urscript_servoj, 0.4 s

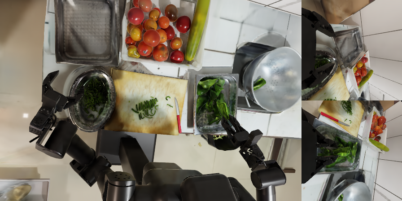R joints 74 -37 -62 -154 -61 47 9, 258 -352 259, 61 21 -77, 32 -95 0, 29. L joints 4 8 48 -129 -30 47 -91, 370 443 272, 75 -32 -59, -38 -92 2, 103. Camera 385 339 1195, -8 -26 -96, 14 -96 25
servoj([1.2917, -0.6482, -1.0787, -2.6883, -1.0659, 0.8220, 0.1536]) # right
rq_move(183) # right
servoj([0.0769, 0.1340, 0.8330, -2.2499, -0.5288, 0.8165, -1.5945]) # left
rq_move(0) # left

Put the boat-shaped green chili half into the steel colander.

servoj([1.2336, -0.6679, -1.1175, -2.6362, -1.1850, 0.8760, 0.0726]) # right
rq_move(195) # right
